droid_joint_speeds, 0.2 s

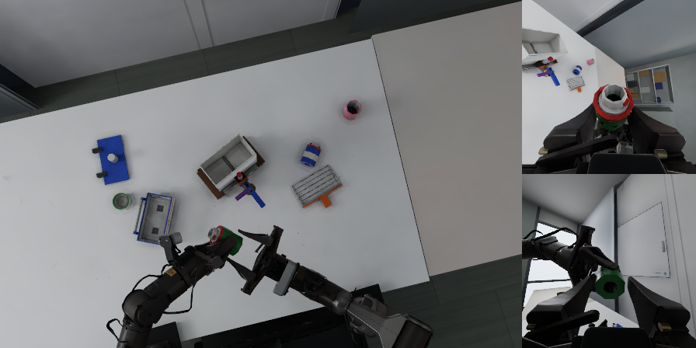R joints 52 75 -34 -2 -66 1, 249 -10 404, 57 67 48, 76 -65 0, 61. L joints -31 73 -81 -46 48 -26, 267 11 414, 41 -83 -39, -13 -47 87, 48. Camera 237 -64 1499, 15 -3 -99, -22 -98 0

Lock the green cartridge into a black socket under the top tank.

[0.01, 0.03, -0.07, 0.01, 0.04, -0.01, 0.38, 0.00, 0.00, 0.00, 0.00, 0.00, 0.00, 0.63]
